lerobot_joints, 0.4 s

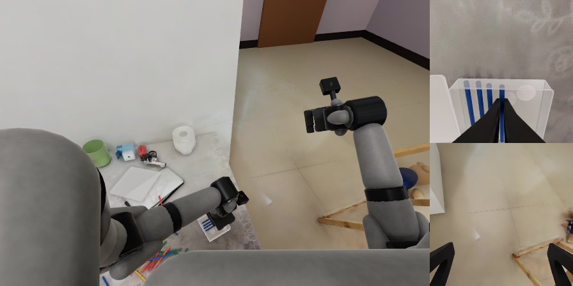R joints -1 20 5 -127 8 76 0, 588 -290 323, 73 -15 -66, 0 -97 23, 89. L joints -14 14 -56 -81 -2 70 -19, 389 39 16, 2 -1 -100, -86 -52 -1, 4. Torso joints 484. Base. Camera 65 61 749, 70 -1 -71, -1 -100 1
{"right_j1.pos": -1.4, "right_j2.pos": 19.8, "right_j3.pos": 5.2, "right_j4.pos": -127.4, "right_j5.pos": 7.7, "right_j6.pos": 76.0, "right_j7.pos": -0.2, "right_grip.pos": 99, "left_j1.pos": -13.8, "left_j2.pos": 14.5, "left_j3.pos": -55.9, "left_j4.pos": -81.5, "left_j5.pos": -2.5, "left_j6.pos": 69.6, "left_j7.pos": -19.0, "left_grip.pos": 4, "t1.pos": 484.0, "forward.pos": 0.0, "left.pos": 0.0, "turn_left.pos": 0.0}

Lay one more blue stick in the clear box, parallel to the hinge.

{"right_j1.pos": -1.4, "right_j2.pos": 19.8, "right_j3.pos": 5.2, "right_j4.pos": -127.4, "right_j5.pos": 7.7, "right_j6.pos": 76.0, "right_j7.pos": -0.2, "right_grip.pos": 99, "left_j1.pos": -14.0, "left_j2.pos": 14.0, "left_j3.pos": -56.2, "left_j4.pos": -80.8, "left_j5.pos": -2.7, "left_j6.pos": 70.1, "left_j7.pos": -19.3, "left_grip.pos": 14, "t1.pos": 484.0, "forward.pos": 0.0, "left.pos": 0.0, "turn_left.pos": 0.0}
